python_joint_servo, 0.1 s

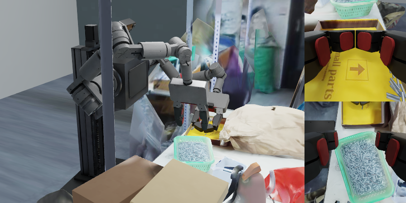R joints 44 89 -34 -66 -18 -67 134, 492 -64 151, 0 45 -89, 100 -1 0, 106. L joints -121 -68 108 -91 -87 89 61, 507 118 29, -6 -87 -50, -100 8 -3, 1. Torso joints 390. Base. Head 0 30. Camera 892 -1706 884, -33 88 -34, 94 35 0
right.servo_j([0.771, 1.553, -0.595, -1.147, -0.317, -1.163, 2.344])
right.gripper.move(0.106)
left.servo_j([-2.113, -1.184, 1.893, -1.581, -1.526, 1.555, 1.071])
left.gripper.move(0.001)
torso.move(0.390)
base.move(0.000, 0.000, 0.000)
head.move(0.000, 0.524)

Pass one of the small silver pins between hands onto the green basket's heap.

left.servo_j([-2.113, -1.183, 1.894, -1.576, -1.525, 1.555, 1.077])
left.gripper.move(0.000)
base.move(0.000, 0.000, -0.001)
